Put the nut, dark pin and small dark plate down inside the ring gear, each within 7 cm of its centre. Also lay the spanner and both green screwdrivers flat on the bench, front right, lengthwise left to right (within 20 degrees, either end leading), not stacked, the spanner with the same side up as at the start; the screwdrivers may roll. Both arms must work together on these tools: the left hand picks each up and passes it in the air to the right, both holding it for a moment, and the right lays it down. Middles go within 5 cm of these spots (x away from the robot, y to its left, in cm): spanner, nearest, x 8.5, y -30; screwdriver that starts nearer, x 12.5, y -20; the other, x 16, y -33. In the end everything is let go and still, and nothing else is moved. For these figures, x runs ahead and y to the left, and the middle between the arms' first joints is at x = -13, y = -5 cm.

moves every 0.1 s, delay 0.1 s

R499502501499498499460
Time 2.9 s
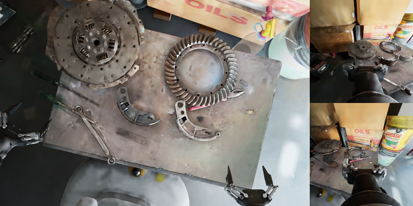C587 R569700215502559581600498499104e521658077 L410699257541557571585503448104e384662115

R499505502498496499460
R497511505495490497460e543489496
R497516508493487495461e559486499
R496521509491483494473
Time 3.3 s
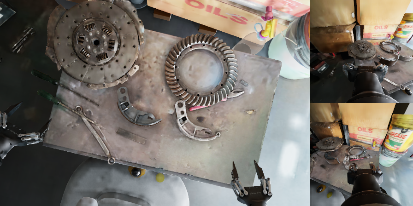C587 R568703218496563577599493511052e534655079 L410699257541557571585503448104e384662115

R495524510490480494485
R496525511489479493500
R496525511489479493500e574481531
R495525512489479493500e573477538
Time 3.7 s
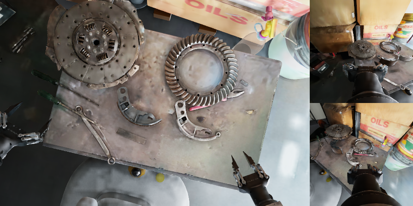C587 R566713222482575563591488541037e562649087 L410699257541557571585503448104e384662115

R496525511489478492500
R496525511489478492500
R497525511489479493500
R498524511489479493500
